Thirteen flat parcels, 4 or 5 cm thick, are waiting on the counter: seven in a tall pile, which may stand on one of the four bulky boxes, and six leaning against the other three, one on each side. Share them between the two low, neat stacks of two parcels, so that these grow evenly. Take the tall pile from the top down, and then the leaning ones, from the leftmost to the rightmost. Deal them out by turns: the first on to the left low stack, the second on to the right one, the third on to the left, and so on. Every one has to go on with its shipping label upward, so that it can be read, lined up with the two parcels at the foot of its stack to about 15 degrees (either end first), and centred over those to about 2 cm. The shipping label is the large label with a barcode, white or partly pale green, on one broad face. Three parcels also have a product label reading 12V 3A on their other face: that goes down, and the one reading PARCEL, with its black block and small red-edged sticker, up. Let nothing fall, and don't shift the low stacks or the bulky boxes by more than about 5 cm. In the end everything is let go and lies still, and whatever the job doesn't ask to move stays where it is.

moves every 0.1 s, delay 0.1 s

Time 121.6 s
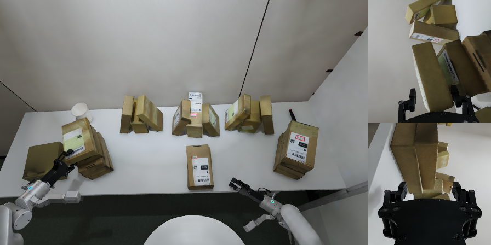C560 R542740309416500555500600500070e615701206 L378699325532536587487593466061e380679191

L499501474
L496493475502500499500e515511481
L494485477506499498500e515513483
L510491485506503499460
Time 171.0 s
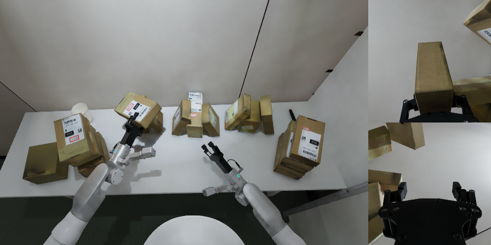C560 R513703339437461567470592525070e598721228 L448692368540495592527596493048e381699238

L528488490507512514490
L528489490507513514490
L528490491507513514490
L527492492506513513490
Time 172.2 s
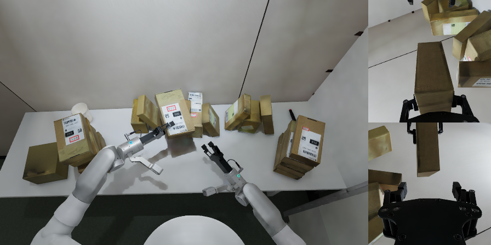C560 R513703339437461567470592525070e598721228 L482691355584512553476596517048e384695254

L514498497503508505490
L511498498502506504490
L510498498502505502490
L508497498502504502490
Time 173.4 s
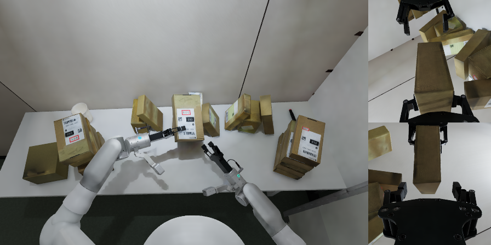C560 R513703339437461567470592525070e598721228 L491693352590520539469592525048e389695262

L500496500
L500495500
L500496500
L500497500
L500498500
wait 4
R493495509
R487491515500499499500
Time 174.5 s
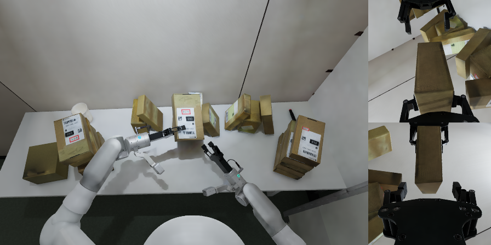C560 R512703340437461568470592525070e597721230 L491692352590519539470592525048e389695262

R488491512
R490494510
R489496509
R490495508
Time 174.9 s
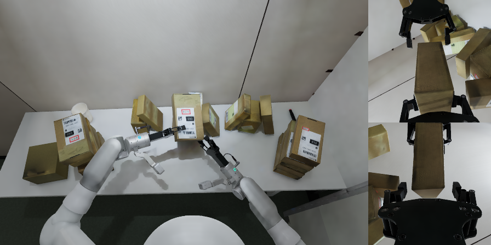C560 R508700345437461567470592525070e594723234 L491692352590519539470592525048e389695262

R492496507
R494497506
R496499503
R496499503
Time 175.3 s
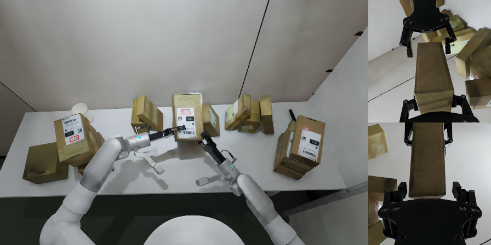C560 R506698348437461567470592525070e592724237 L491692352590519539470592525048e389695262

R495499504
R494498504
R495499503
R497499502500500500460
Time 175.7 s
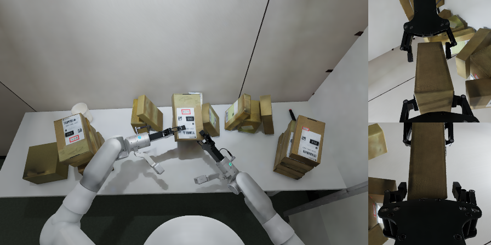C560 R504697349437461567470592525070e591724239 L491692352590519539470592525048e389695262

R498500501500500500460
R499501500500500500460
R499501499500500500460
R499501499500500500460
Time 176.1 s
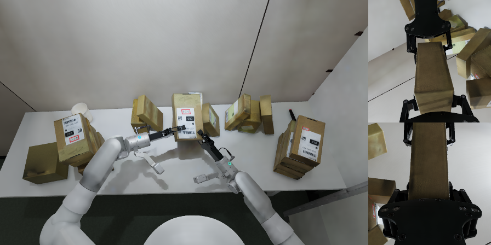C560 R504697350437461567470592525048e590724239 L491692352590519539470592525048e389695262

R499501499500500500460
hold
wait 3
L500500500499500500525
L500500500499500500525
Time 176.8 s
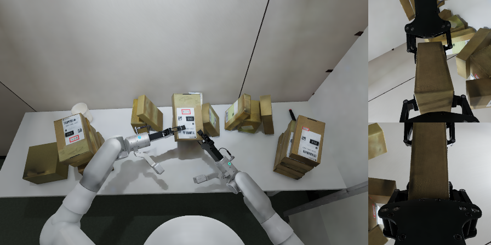C560 R504698350437461567470592525048e590724239 L491692352590519539470592525049e389695262

L500500500500500500521
R501498501 L500502500500500500506
R501498501
R501498501
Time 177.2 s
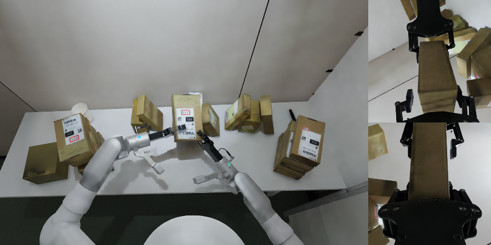C560 R503698349437461567470592525048e590724239 L491692352590519538470592525070e388695262

hold
L493500497
L485498494
L475494489
L469493486
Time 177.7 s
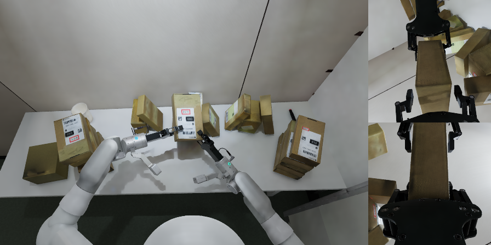C560 R503698350437461567470592525048e590724239 L486691350590519538470592525070e385693258

L476495490
R510498498499501499490 L476496490
R521497496498502498490 L472493486
R520498496499503498490 L475495489
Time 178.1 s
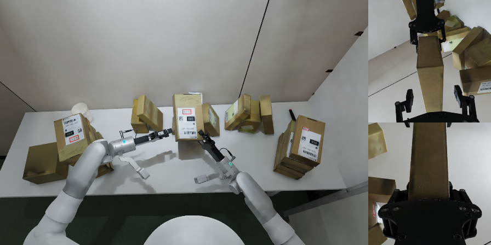C560 R507696349437463568471593524048e593723237 L474688346590519538470592525070e379688251

R521498495498503498490 L481501496498493503495
R525497494497503497490 L481505500496486505495
R531496494498504497490 L479506504495484505500
R530496493498504497490 L479507508494484504500
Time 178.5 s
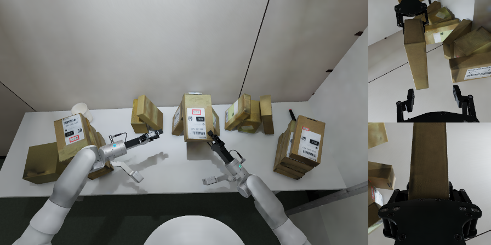C560 R517695347439467572475594523048e600719232 L466690346582525552462592515066e375682244

R530498494497505497490 L479507513493484503500
R530497494497505497490 L479507514493484503500
R530497493497504497490 L480507517493484502500
R530497493498504497490 L482506518493484500500
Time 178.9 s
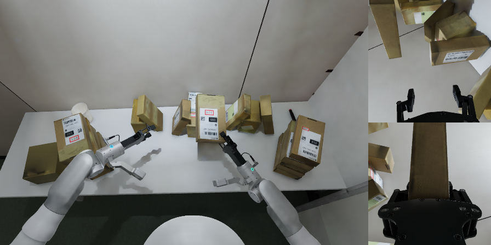C560 R529693344443472577480596520048e608712225 L457694353566535567457590494066e373679241

R530497493498504497490 L492501510482483484500
R530497493497504497490 L500498502472482468500
R530496494497504497490 L501498500469481463500
R529496494497504497490 L500500500469480463500
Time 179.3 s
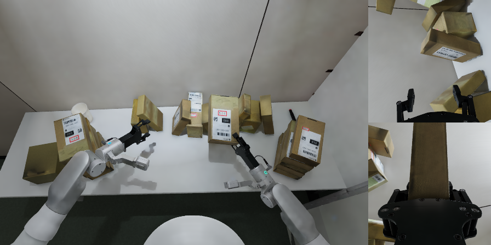C560 R542691342447477581484597517048e615703218 L454694356561538570499588453066e374681241

R529497494497504497490 L501500499469480463500
R529497493497504497490 L501500499469481462500
R530497493497504497490 L501499500469481462500
R530497493497504497490 L500500500469480463500
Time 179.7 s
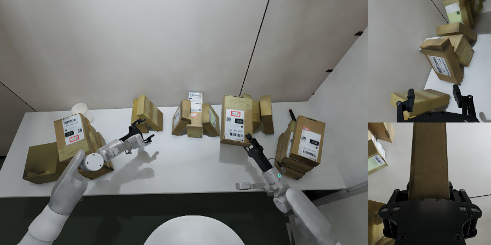C560 R554689339451482585488598514048e620693211 L455694356561538570556542428066e377688242

R529498493497504497490 L500499500469480463500
R529498494497504497490 L500499500469480462500
R530497494496504498490 L493502509480481477500e518529509
R531497494496504498490 L484507518489483493500e512512512
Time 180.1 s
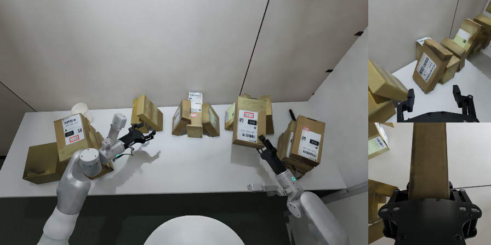C560 R566688337455488588492599510048e621688203 L453695357558539572581480445066e383700245

R530496494497505498490 L482509522492484499500
R531496494497505498490 L485509522492484498500
R530495493497504498490 L486510521492484497500
R531495494497504498490 L486509521493484497500e508499517
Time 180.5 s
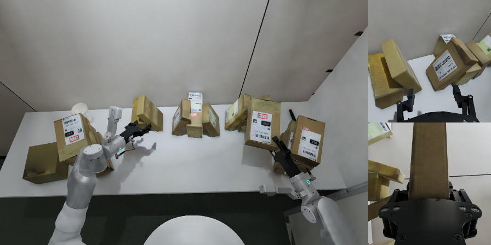C560 R577686334460493591495600505048e617689195 L446700366540548578591473469066e389705251

R532496495497505498490 L486511522493483496500e504494516
R533496495497505498490 L483514522493483497500
R535495494497505498490 L486515521493484496500
R537495493496505498490 L487514520494485496500
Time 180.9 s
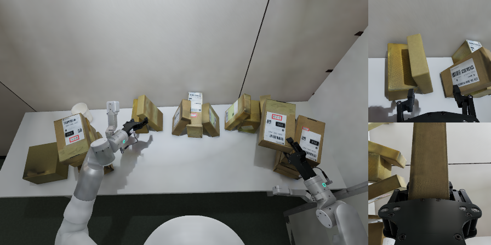C560 R590684331465499594498600501048e614690190 L439706374523555580594467495066e393706257

R523497496498503498490 L494507513497492498500
R524497496498503498490 L499501505
R530497494496504498490
R537494494496506499490
